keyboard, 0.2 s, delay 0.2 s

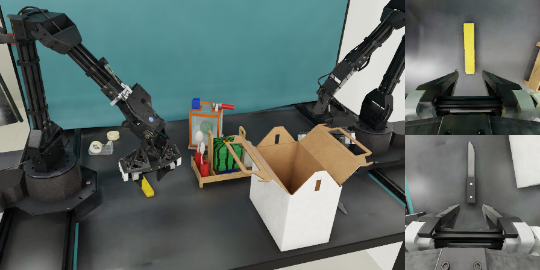R 356 576 838, 3 86 -50, -100 0 -6, 43. L -141 574 767, -16 93 33, 89 -1 46, 45. Camera 627, 0 49 87, 100 0 0

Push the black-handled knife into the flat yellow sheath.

R> d2 f12 s6 L> a3 f13 w5 q1
